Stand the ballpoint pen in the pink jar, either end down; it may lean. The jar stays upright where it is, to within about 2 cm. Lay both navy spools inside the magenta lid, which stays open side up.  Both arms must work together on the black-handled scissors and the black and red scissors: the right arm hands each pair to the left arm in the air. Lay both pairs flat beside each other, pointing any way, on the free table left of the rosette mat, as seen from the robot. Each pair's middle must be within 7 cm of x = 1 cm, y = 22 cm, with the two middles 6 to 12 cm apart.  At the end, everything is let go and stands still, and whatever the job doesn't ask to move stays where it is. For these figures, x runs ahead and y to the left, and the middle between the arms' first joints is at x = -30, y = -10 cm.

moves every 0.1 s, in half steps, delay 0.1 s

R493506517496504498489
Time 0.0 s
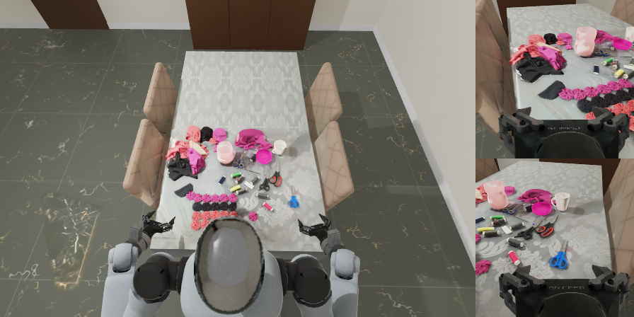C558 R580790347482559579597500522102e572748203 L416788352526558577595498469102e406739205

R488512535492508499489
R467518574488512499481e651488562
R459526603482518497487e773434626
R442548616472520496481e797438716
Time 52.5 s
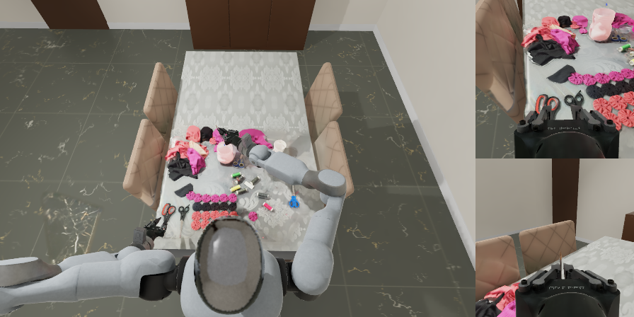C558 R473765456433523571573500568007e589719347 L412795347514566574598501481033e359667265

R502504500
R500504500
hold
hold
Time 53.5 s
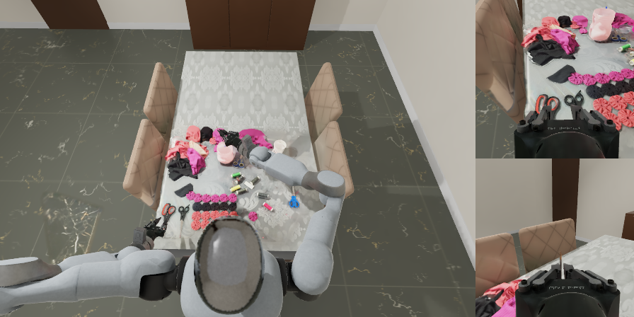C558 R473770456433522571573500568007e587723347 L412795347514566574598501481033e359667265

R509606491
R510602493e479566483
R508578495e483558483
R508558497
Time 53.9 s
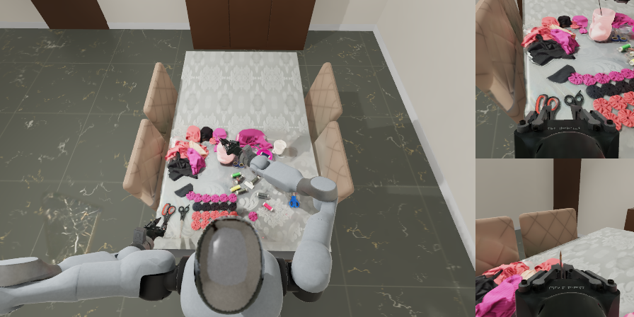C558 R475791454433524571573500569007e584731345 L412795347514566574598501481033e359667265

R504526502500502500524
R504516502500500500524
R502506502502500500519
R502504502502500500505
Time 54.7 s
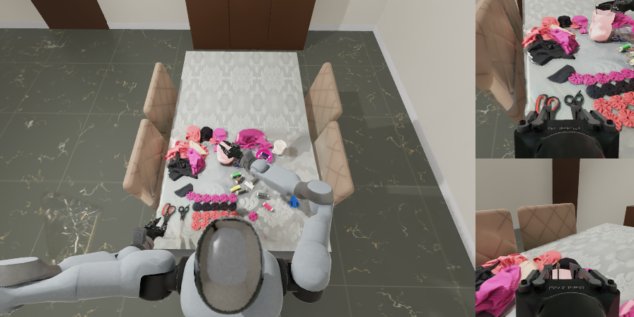C558 R475794454433523571573500568029e584735344 L412795347514566574598501481033e359667265

R515486483500500500515
R536470465498502498531
R549456449498502498524
R561450430496502496540
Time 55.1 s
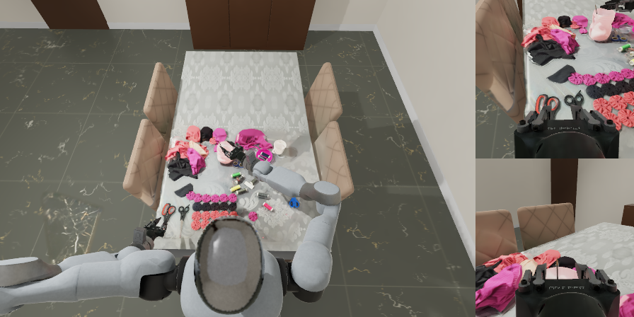C558 R482789448435524572574500567060e593732340 L412795347514566574598501481033e359667265

R569454419491504493530
R570456415487508491530e594466433
R568458413487508489517e585472428
R546466435492506495509
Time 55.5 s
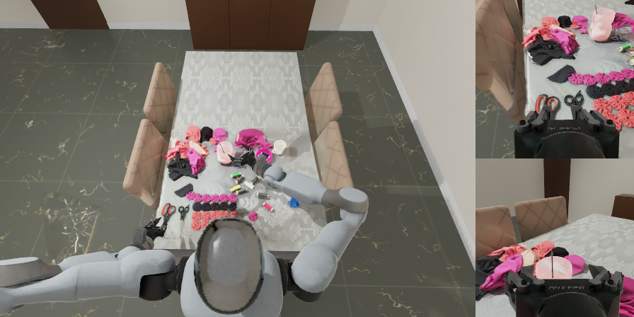C558 R498783432441535573578499563099e609724330 L412795347514566574598501481033e359667265

R529476456494504496500
R511486479
R504490496
R500496500
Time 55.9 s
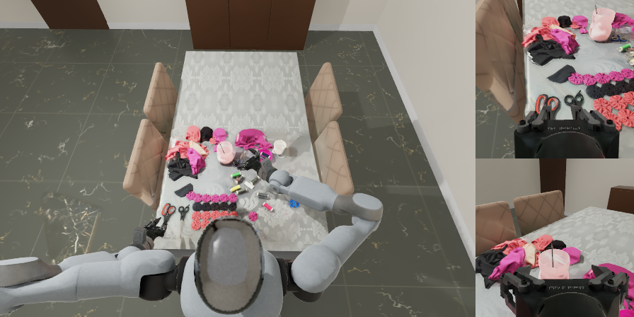C558 R501780427443538573579499562101e616722324 L412795347514566574598501481033e359667265

hold
hold
hold
hold
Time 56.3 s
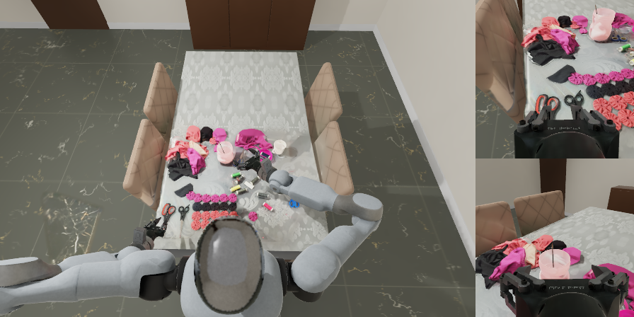C558 R501780427443538573579500562101e616722324 L412795347514566574598501481033e359667265

hold
hold
hold
hold
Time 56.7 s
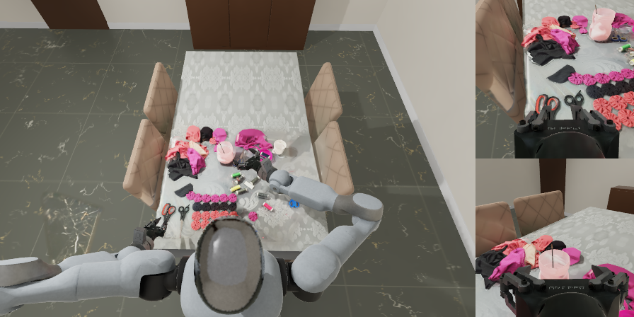C558 R501780427443538573579499562101e616722324 L412795347514566574598501481033e359667265

hold
hold
hold
hold
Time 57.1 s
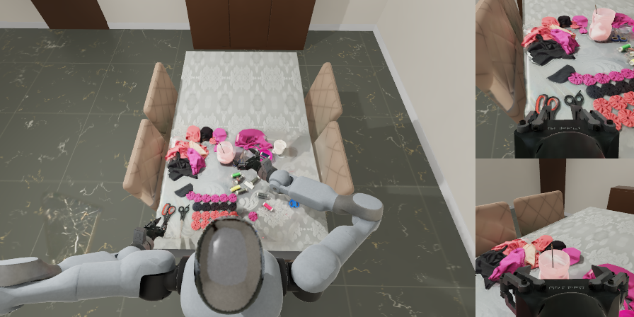C558 R501780427443538573579499562101e616722324 L412795347514566574598501481033e359667265

done
